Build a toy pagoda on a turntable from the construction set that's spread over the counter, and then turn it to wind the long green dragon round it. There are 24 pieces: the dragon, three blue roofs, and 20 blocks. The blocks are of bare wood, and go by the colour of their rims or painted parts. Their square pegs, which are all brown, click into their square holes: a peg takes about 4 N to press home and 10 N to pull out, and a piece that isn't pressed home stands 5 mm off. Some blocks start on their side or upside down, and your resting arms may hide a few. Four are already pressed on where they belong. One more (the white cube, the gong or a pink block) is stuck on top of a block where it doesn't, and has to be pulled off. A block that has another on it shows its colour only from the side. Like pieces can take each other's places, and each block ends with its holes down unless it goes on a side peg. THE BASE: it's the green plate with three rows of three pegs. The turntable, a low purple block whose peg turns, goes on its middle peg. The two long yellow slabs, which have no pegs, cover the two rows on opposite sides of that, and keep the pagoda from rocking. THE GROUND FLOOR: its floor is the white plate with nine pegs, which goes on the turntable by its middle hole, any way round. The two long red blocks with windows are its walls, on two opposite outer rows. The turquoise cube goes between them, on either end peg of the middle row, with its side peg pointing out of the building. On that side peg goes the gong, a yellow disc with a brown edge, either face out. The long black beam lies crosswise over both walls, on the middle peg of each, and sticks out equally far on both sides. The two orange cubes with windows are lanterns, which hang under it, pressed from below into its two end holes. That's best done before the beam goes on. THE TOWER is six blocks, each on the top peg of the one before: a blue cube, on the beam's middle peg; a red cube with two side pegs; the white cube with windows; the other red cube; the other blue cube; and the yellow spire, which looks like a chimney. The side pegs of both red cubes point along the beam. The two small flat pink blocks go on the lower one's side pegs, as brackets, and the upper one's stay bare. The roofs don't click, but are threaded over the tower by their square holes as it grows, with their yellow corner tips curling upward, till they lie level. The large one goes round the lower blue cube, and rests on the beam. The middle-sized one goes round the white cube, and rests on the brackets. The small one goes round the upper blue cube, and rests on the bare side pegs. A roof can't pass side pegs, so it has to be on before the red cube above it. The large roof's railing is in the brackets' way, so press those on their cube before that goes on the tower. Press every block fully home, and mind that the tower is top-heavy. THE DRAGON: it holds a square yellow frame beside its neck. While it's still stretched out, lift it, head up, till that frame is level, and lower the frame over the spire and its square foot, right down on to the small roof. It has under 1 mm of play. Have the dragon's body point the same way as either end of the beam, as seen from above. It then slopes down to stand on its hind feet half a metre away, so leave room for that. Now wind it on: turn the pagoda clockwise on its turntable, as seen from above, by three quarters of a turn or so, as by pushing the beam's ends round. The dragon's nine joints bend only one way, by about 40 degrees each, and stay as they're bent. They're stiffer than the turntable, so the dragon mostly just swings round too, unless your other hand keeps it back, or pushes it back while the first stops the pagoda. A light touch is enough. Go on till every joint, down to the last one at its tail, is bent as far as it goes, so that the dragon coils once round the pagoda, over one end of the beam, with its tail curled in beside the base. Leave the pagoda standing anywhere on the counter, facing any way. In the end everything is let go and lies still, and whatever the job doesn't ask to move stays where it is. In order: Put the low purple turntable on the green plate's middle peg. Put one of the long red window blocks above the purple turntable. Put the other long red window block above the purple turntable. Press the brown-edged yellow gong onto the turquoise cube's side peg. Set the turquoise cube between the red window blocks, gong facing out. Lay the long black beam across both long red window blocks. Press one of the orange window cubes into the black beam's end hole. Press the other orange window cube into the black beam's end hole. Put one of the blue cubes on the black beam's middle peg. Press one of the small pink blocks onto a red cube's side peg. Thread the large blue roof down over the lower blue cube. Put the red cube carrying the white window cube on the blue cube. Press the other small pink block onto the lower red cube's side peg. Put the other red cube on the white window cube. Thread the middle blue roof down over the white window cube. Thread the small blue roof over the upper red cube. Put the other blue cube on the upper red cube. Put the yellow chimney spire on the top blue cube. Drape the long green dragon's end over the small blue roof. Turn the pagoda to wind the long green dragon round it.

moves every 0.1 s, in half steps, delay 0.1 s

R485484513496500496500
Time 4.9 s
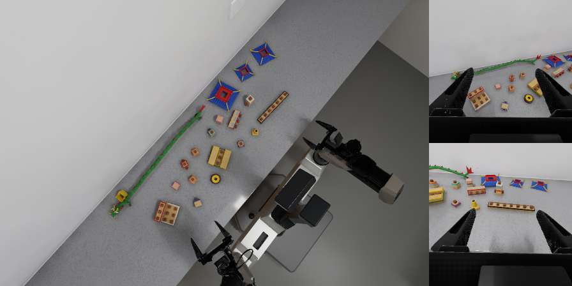C581 R610780310424517562563499578100 L492732209442512581582505558099

R470470527492498491500
R442464549485498484500
R421466562484496479500
R408490577483498478500
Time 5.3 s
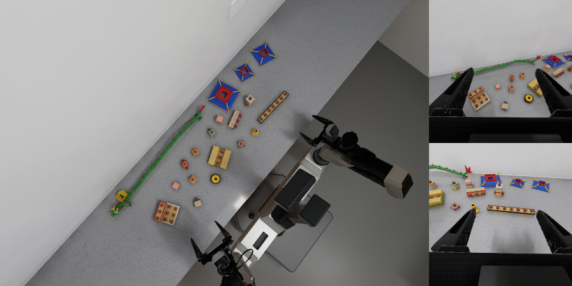C581 R600773318425528559562500578100 L492732209442512581582505558099

R403508586483500478500
R400538559483492475460
R400556532486484472460
R402566480489468470470
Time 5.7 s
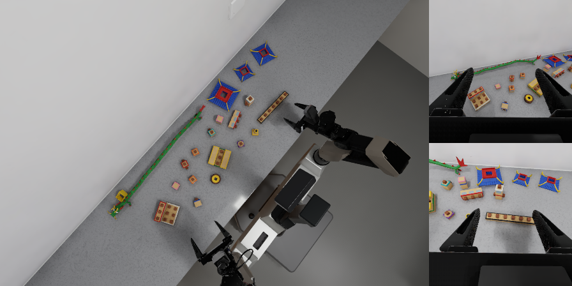C581 R582778331429545553559499580067 L492732209442512581582505558099

R405572445488460465489
R405572426488454465500
R405572424489454464500
R408574424489454464500
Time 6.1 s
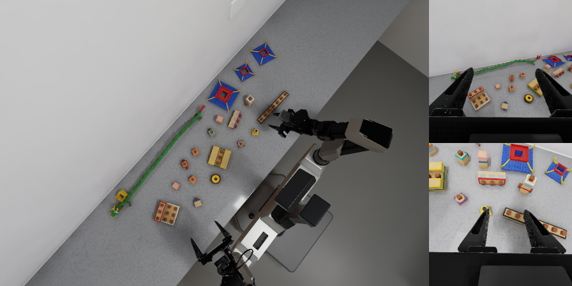C581 R564792320431566529535495594057 L492732209442512581582505558099

R408572424489454464500
R414568427489456467500
R416564430491458468500
R431552444492468475500
